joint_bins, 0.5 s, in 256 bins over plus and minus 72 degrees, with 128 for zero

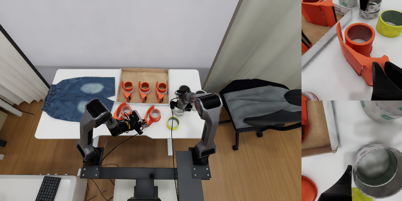R joints 15 112 -50 -9 23 33, 321 -234 54, 15 -2 -99, -17 -99 0, 86. L joints -49 116 -20 8 -57 3, 207 16 87, 42 -71 -57, -86 -51 0, 12. Camera -163 -19 1061, 48 -1 -88, 0 -100 1

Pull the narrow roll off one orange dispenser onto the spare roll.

128 129 128 128 127 128 157 128 128 128 128 128 128 30
